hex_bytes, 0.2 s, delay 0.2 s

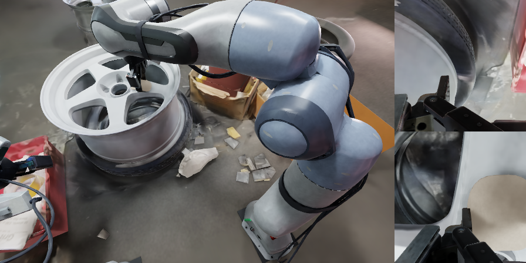R -210 481 517, -9 100 1, -9 0 -100, 53. L -460 492 184, -17 90 41, -92 0 -39, 88. Camera 869, 0 84 54, 100 0 0

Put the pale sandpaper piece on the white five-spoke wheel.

800800800800800800D77800800800800800800000
